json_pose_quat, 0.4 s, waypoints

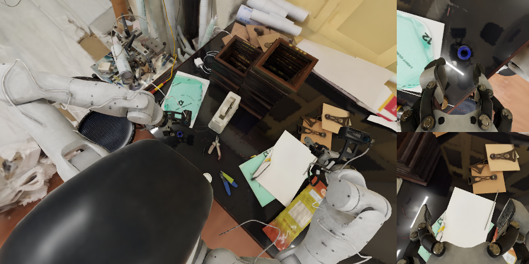R 560 -353 214, 78 21 -59, 26 -97 0, 120. L 297 173 68, 18 -29 -94, -85 -53 0, 44. Camera 179 -47 786, 23 16 -96, 59 -81 1
{"right": {"position": [0.560, -0.353, 0.214], "rotation": [0.061, -0.885, -0.116, -0.447], "gripper": 0.120}, "left": {"position": [0.297, 0.173, 0.068], "rotation": [0.085, 0.861, -0.478, 0.153], "gripper": 0.044}}

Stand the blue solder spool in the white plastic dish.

{"left": {"position": [0.302, 0.153, 0.020], "rotation": [0.084, 0.861, -0.477, 0.153]}}
